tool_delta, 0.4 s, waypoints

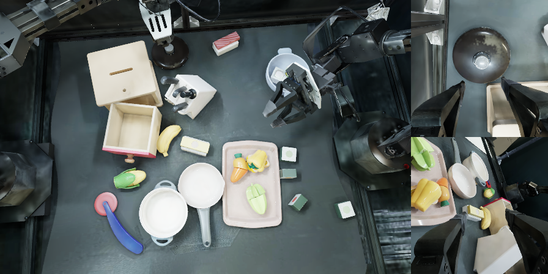R 156 568 187, -72 25 -65, -50 -83 23, 48. L -110 620 437, 10 99 5, 28 3 -96, 46. Camera 714, 1 97 24, 100 -1 0

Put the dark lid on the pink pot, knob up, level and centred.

R500500500500500500501 L502502567499501499501
